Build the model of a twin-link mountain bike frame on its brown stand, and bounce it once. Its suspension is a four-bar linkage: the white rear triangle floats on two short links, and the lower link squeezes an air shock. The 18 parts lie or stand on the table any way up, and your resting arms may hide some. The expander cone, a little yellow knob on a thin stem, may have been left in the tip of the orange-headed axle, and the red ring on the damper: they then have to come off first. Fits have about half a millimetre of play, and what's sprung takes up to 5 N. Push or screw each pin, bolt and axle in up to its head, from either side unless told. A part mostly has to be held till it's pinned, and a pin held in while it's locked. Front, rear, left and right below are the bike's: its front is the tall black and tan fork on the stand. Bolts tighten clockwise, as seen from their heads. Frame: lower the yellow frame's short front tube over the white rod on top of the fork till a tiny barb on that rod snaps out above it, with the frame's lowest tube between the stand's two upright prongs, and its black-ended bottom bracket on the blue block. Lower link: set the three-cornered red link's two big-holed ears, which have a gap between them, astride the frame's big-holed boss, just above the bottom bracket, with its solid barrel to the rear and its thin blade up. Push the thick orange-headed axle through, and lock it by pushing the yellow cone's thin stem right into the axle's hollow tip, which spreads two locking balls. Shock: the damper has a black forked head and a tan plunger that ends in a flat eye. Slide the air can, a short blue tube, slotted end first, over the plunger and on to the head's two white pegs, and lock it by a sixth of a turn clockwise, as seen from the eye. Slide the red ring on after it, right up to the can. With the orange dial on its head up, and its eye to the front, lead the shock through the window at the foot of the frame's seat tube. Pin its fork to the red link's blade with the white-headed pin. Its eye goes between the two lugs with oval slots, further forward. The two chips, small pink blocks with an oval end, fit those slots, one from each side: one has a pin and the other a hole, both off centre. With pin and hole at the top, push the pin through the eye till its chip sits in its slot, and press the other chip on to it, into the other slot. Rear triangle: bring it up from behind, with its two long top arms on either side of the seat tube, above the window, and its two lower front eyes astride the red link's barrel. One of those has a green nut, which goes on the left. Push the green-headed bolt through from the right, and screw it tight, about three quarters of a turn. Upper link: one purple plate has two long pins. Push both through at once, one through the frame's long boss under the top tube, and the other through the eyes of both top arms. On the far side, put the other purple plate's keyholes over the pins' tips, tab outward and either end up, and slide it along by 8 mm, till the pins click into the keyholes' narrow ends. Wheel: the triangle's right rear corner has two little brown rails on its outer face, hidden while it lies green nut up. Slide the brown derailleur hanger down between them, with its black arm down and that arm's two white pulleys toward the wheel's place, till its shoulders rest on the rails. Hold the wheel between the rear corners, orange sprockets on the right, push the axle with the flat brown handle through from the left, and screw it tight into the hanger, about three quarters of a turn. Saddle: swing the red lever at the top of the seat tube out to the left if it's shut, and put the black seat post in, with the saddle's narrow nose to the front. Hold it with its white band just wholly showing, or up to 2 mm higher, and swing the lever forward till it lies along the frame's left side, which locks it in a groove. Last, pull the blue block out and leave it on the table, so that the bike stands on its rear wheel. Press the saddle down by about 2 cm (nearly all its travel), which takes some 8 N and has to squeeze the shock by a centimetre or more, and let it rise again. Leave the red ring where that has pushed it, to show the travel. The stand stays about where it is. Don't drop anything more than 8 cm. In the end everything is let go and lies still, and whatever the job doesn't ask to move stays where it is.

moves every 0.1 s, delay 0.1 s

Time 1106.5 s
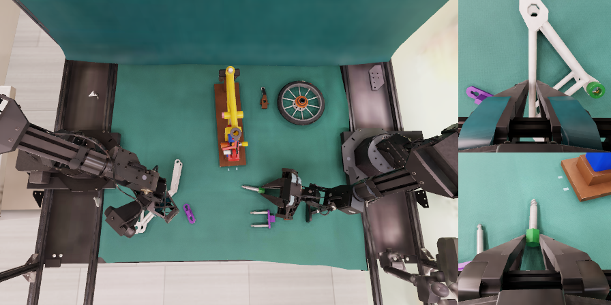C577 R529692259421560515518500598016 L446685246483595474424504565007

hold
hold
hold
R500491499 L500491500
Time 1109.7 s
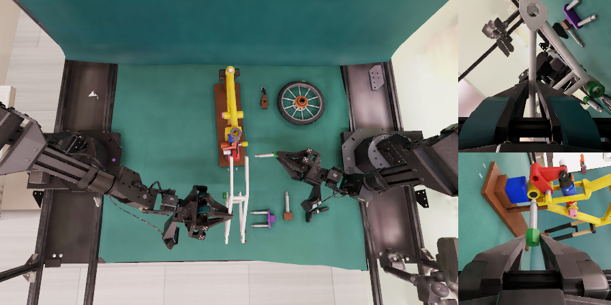C577 R537671285411514544494402520016 L504657240595527483491574567007

R482501499 L505498518505496490494
R489502499 L504500518503497493494
R496502500 L503502517501497497494
R499502500 L503502515
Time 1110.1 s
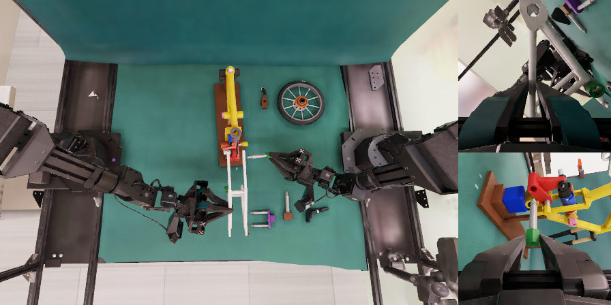C577 R532671284410513543496402520016 L504658245597519487495571570007

L502503513
L502503513
L502502513
L503502512
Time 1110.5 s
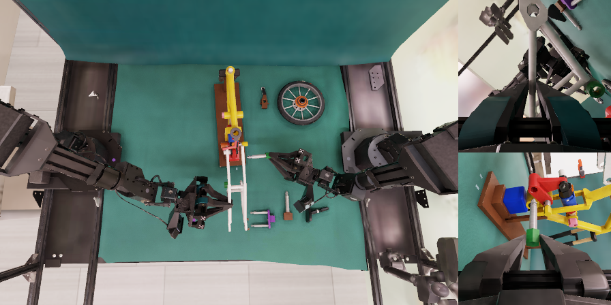C577 R532671284410513542496402520016 L504659248597520487495571570007

L503501509
L503500507
L502500505
L502499505
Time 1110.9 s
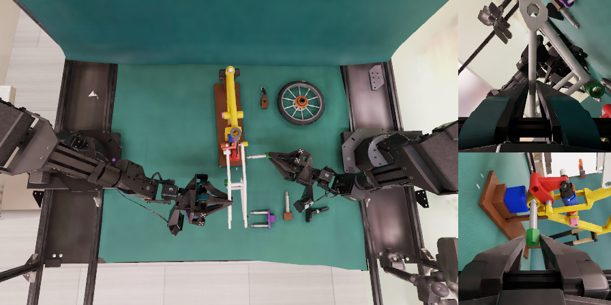C577 R532671284410513543495402520016 L504659249597520487495571570007

L503499505
L503499505
L503499504
L502499502
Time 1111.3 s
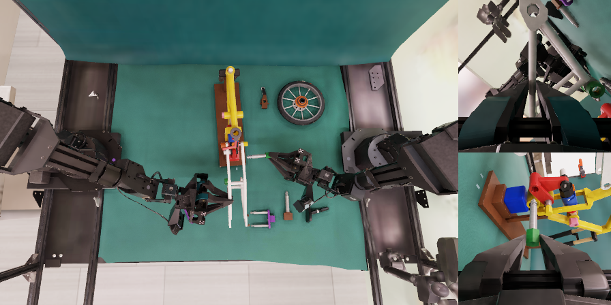C577 R532671284410513543495402520016 L504659250597519488495571570007

hold
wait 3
L501500500
L501500503
L500499506501500499494
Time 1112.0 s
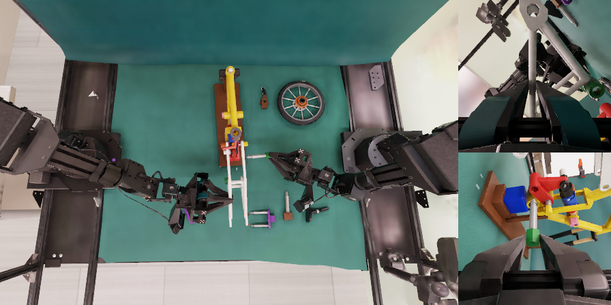C577 R532671284410513543496402520016 L505659250597519488495571570007

L500499506
L499500507
L498501507
L497501507
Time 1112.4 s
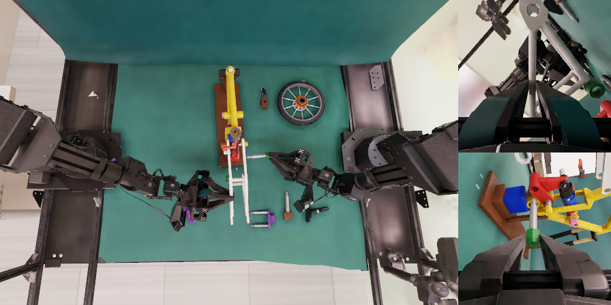C577 R532671284410513543496402520016 L505659253598518488496571570007

L497501508
L497500507
L497499507
L496498507
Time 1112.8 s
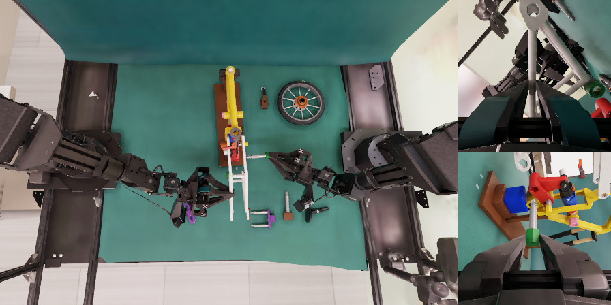C577 R532671284410513543496402520016 L505660255598518489495571570007

L496497508
L497496507
L497496507
L496496507
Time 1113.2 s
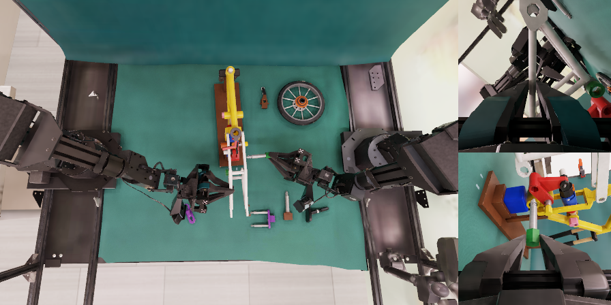C577 R532671284410513543496402520016 L505660257598519489495571571007

L497496506
L497496507
L497495507
L496495507
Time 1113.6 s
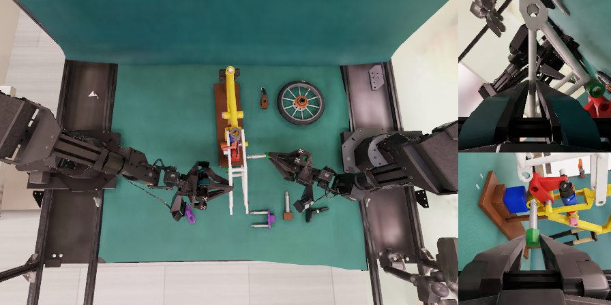C577 R532671284410513543496402520016 L505660259598518488495571570007

L497496506
L497497503
L497496503
L496496503
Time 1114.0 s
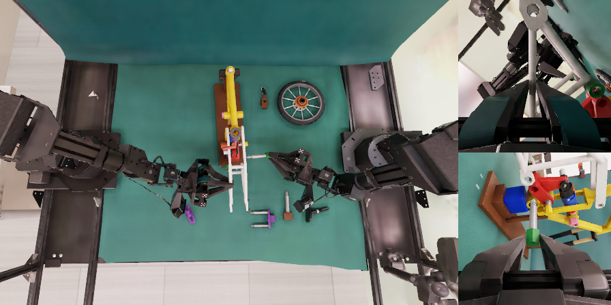C577 R532671284410513543496402520016 L505660261598518488495571571007

L497496502
L497496502
L497497500
L497497501
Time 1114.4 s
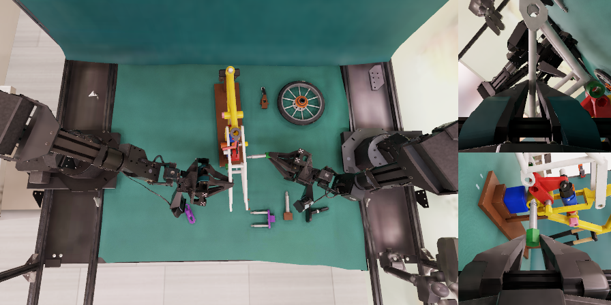C577 R532671284410513543496402520016 L505660261598518488495571571007

L497497500
L498497500
hold
hold
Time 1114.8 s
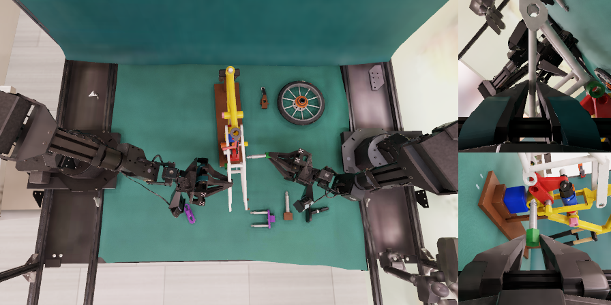C577 R532671284410513543496402520016 L504659261598518488495571570007

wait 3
L500500501
L500500502
L499501504
L500500506
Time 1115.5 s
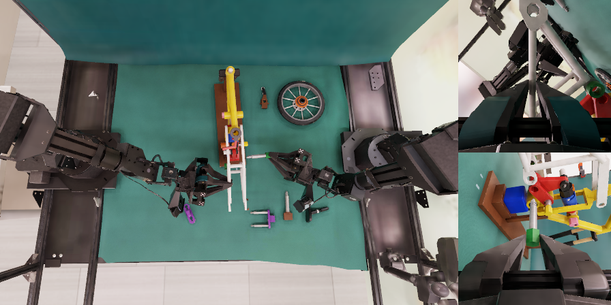C577 R532671284410513543496402520016 L504659261598518488495571571007

L500499507
L500499507
L500499507
L500499507
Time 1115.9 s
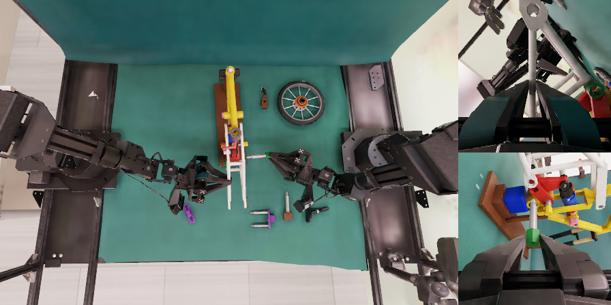C577 R532671284410513543496402520016 L504659263598518488495571571007

L500500507
L500500508
L501498508
L500499507
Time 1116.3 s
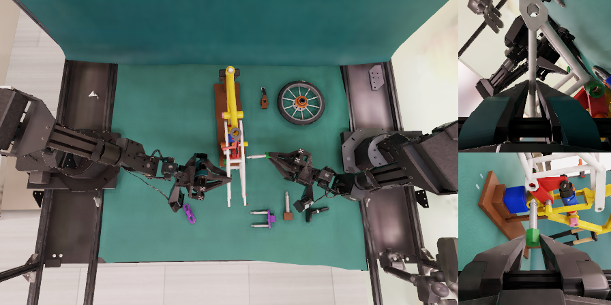C577 R532671284410513543496402520016 L504659265598518488495571571007

L500499506
L500500507
L500500506
L500500505
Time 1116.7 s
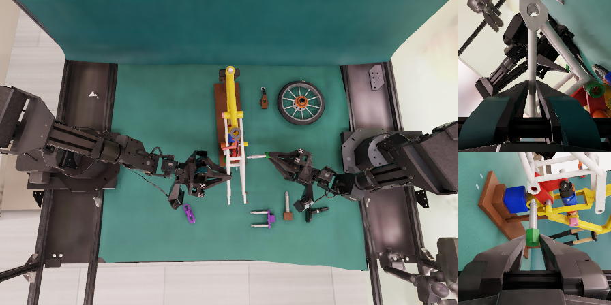C577 R532671284410513543496402520016 L504658266598518488496571571007

L500500503
hold
hold
hold
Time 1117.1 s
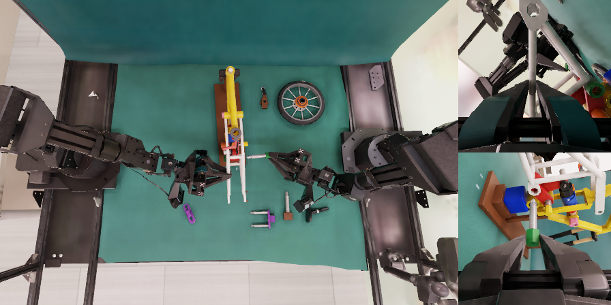C577 R532671284410513543496402520016 L503658267598518488496571571007

hold
hold
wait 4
R500499499500501501490
R497499500
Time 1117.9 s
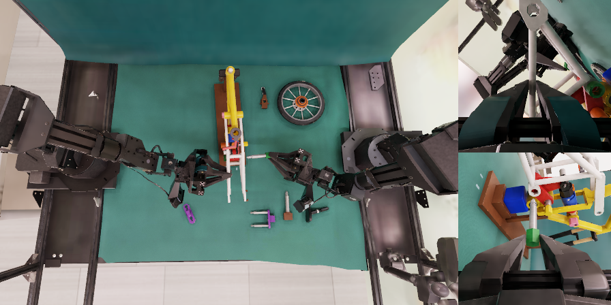C577 R532671285411513543496402520016 L503658267598518488495571570007

R494500499
R495500499
R494501499
R493501500
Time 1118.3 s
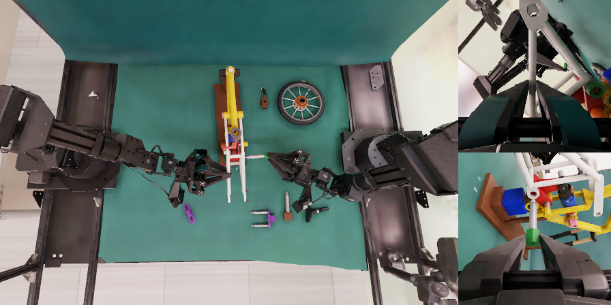C577 R531671284411512543497402521016 L503658267598518488495571570007

R494501500
R496501501
R497501501
R498500501
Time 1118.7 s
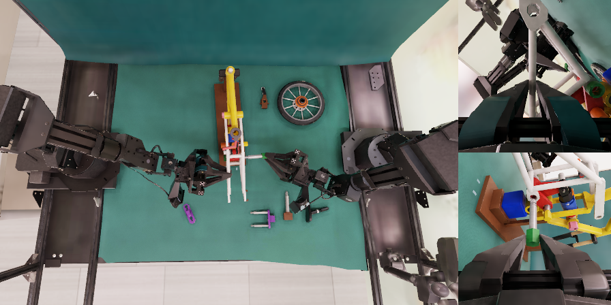C577 R529671284411512543497402521016 L503658267598518488495571570007

R498501500
hold
hold
hold
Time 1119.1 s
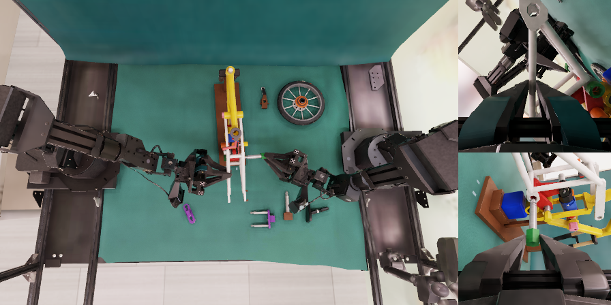C577 R529671284411512543497402521016 L503658267598518488495571570007

hold
R498500502
R498501503
R498501502
R498500500
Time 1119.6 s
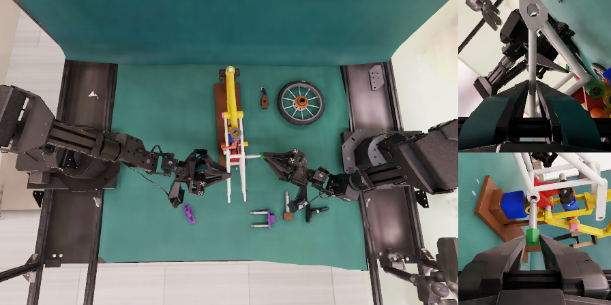C577 R528671284411512544497402520016 L503658267598518488495571570007

R497500499
R497500499
R496500500
R496500500
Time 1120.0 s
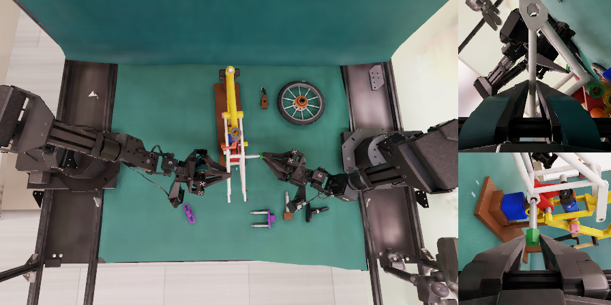C577 R527671284411512544497402520016 L503658267598518488495571570007

R496501500
R495500499
R495500499
R494500500
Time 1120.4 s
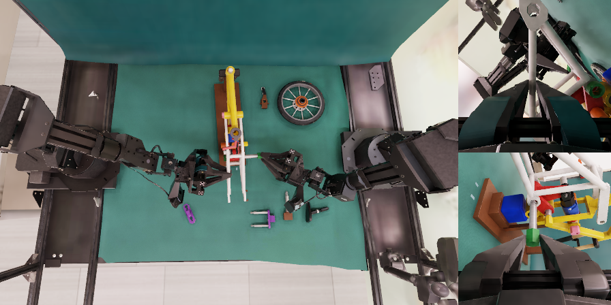C577 R526671284411512544497402520016 L503658267598518488495571570007

R494500499
R494500500
R493500499
R493500499
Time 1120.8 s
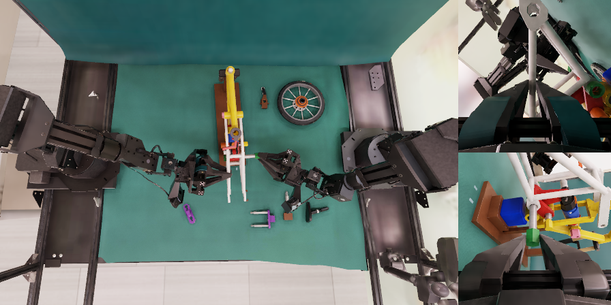C577 R523671284411512544497402520016 L503658267598518488495571570007

R492500499
R493500499
R493500499
R493500499
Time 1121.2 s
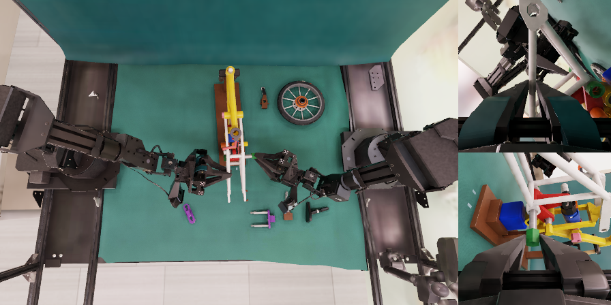C577 R521671284411512544497402520016 L503658267598518488495571570007

R492500499
R492500499
R493500499
R494500500
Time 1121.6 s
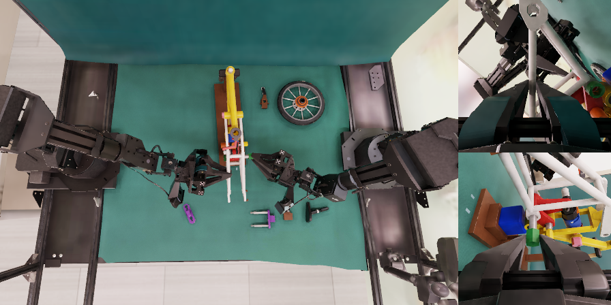C577 R519671284411512544497402520016 L503658267598518488495571570007

R494500500
R494500500
R495500500
R495500500
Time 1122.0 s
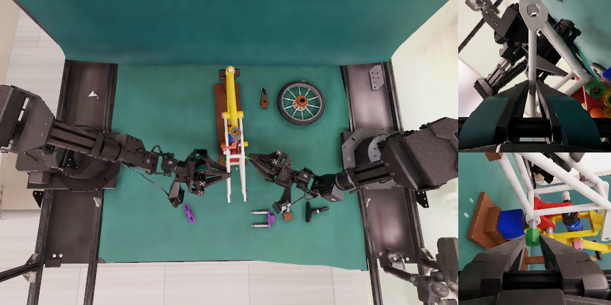C577 R517671283411512543497402520016 L503658267598518488495571570007

R495500500
R495500500
R496500499
R496500499
